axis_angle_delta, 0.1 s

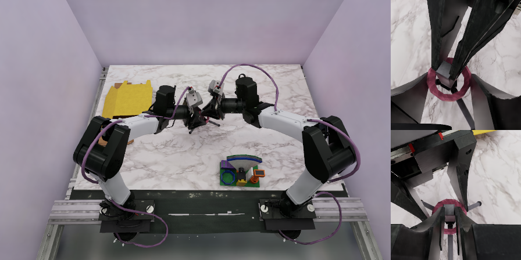R 354 6 164, 23 92 -32, 97 -24 0, 16. L 354 12 126, 24 -92 -31, -97 -25 0, 56. Camera -107 49 848, 48 -1 -88, -1 -100 0

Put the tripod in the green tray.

right position: 0.0 0.0 0.5; rotation: 0.14 0.27 -0.95 0.3; gripper: 0.0
left position: -1.0 0.8 -2.9; rotation: 0.44 0.90 0.09 5.9; gripper: 1.5
